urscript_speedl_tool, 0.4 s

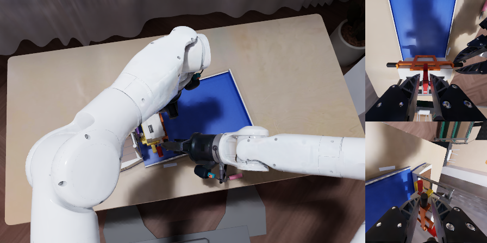R -41 846 216, -82 54 17, -57 -80 -19, 23. L -70 791 306, -26 96 -9, 31 0 -95, 18. Camera 999, 0 95 32, 100 0 0

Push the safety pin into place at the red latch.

speedl(in_tool([0.000, 0.000, -0.017, 0.00, 0.00, 0.00]), a=5) # right
rq_move(189) # right
speedl(in_tool([0.001, 0.000, -0.015, 0.00, 0.00, 0.00]), a=5) # left
rq_move(199) # left
